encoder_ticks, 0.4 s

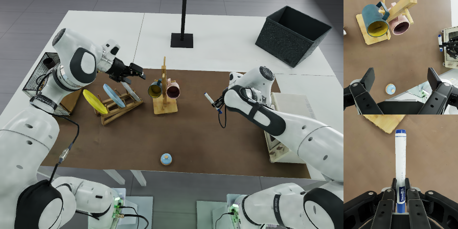R joints 20 -21 -2 -138 22 134 -42, 474 -192 225, 21 36 -91, 75 -66 -8, 14. L joints -10 -26 -1 -121 -34 112 3, 466 197 401, 24 -55 -80, -13 -83 54, 88. Camera -99 23 1020, 53 2 -85, 4 -100 1
2279,1812,2022,476,2299,3577,1568,14,1931,1755,2041,666,1662,3328,2083,88

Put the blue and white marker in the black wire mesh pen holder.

2345,1793,2024,493,2386,3593,1494,0,1898,1692,2025,585,1569,3411,2088,88
